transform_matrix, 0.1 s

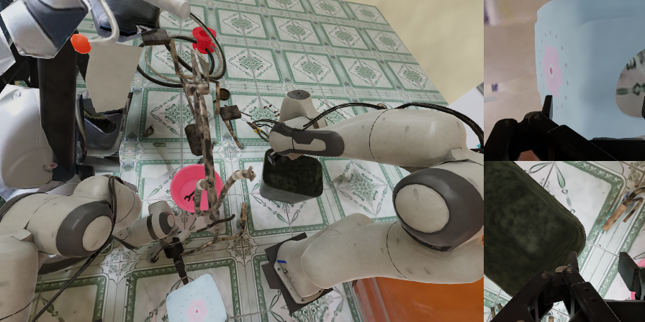R 370 -458 447, -19 -8 -98, -18 98 -5, 45. L 92 30 150, -90 -9 -43, 43 4 -90, 88. Camera 65 -4 1218, 40 -33 -86, -36 -91 19
right matrix: -0.965 -0.180 -0.193 0.370 -0.167 0.983 -0.081 -0.458 0.205 -0.046 -0.978 0.447; gripper: 0.045
left matrix: -0.098 0.426 -0.899 0.092 0.995 0.043 -0.088 0.030 0.001 -0.904 -0.428 0.150; gripper: 0.088

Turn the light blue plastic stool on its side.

right matrix: -0.964 -0.180 -0.194 0.370 -0.167 0.983 -0.081 -0.458 0.205 -0.046 -0.978 0.447
left matrix: -0.098 0.389 -0.916 0.059 0.995 0.041 -0.089 0.028 0.003 -0.921 -0.391 0.133; gripper: 0.087
